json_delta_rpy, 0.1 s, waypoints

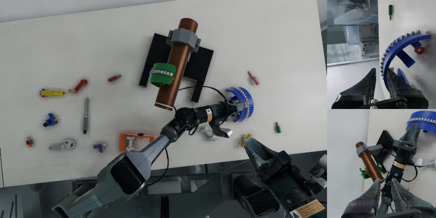R 206 -220 294, 69 28 -66, -62 -25 -75, 22. L 307 -294 84, 16 -96 -24, -3 23 -97, 23. Camera 296 -17 696, 2 1 -100, -5 -100 -1

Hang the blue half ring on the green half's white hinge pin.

{"right": {"position": {"x": -0.5, "y": -0.1, "z": -0.1}, "rotation": {"roll": -0.1, "pitch": -0.3, "yaw": 0.2}}, "left": {"position": {"x": -2.2, "y": 23.3, "z": 3.8}, "rotation": {"roll": 0.8, "pitch": -0.9, "yaw": 0.6}, "grip": 0.25}}
